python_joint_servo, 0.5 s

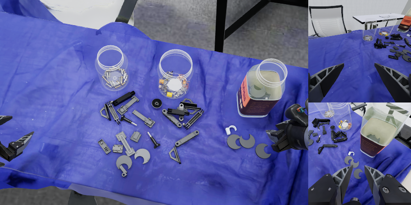R joints -59 -40 78 -87 -11 52 81, 493 -308 142, 35 38 -86, 72 -69 -2, 30. L joints 102 -74 -139 -113 17 36 -82, 355 394 117, 75 -33 -57, -40 -92 1, 80. Camera 116 -52 1025, 40 9 -91, 22 -98 0
right.servo_j([-1.022, -0.693, 1.368, -1.519, -0.190, 0.901, 1.420])
right.gripper.move(0.030)
left.servo_j([1.778, -1.300, -2.429, -1.981, 0.296, 0.630, -1.433])
left.gripper.move(0.080)

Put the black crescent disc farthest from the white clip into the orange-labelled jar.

right.servo_j([-1.365, -0.846, 1.554, -1.659, -0.189, 1.007, 1.104])
right.gripper.move(0.040)
